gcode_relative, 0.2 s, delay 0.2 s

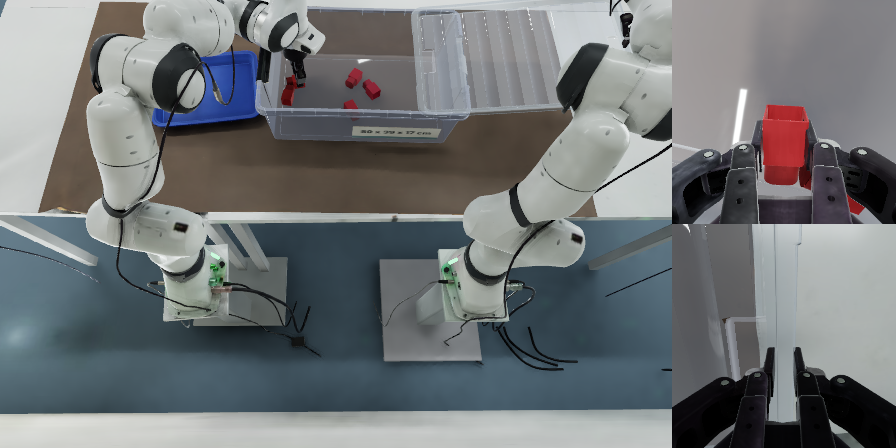R 549 -792 238, 0 -9 -100, 0 -100 9, 18. L 588 122 25, -1 0 -100, -96 -27 1, 32. Camera -306 4 1070, 36 -1 -93, 1 -100 1

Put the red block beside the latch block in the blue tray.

T1 G91 G1 X0.0 Y0.0 Z0.0 A0.0 B0.0 C0.0 S0.0
T2 G91 G1 X-1.4 Y-1.8 Z44.8 A0.0 B0.0 C0.0 S0.0
